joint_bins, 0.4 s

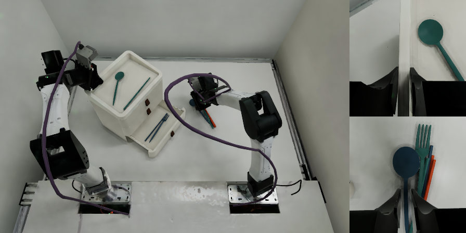R joints 26 118 75 -14 -4 -6, 421 -99 28, 45 28 -85, 53 -85 0, 12. L joints 20 85 79 -39 43 34, 392 335 267, 71 -48 -51, -55 -83 1, 16. Camera -182 37 964, 50 -1 -87, 0 -100 2

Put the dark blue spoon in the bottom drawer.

128 132 129 127 128 130 34 128 128 128 128 128 128 0
